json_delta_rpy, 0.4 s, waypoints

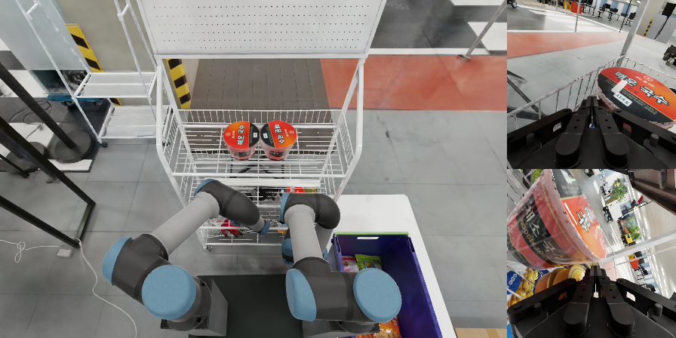R 535 -210 473, 91 -34 -23, 5 -47 88, 1. L 632 -74 466, 47 -81 -36, -79 -56 23, 1. Camera -112 37 1817, 54 2 -84, 1 -100 -1

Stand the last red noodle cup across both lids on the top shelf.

{"right": {"position": {"x": 3.6, "y": 3.3, "z": -0.5}, "grip": 0.00}, "left": {"position": {"x": -6.2, "y": -3.1, "z": -5.2}, "rotation": {"roll": 0.1, "pitch": 0.4, "yaw": -0.1}, "grip": 0.01}}
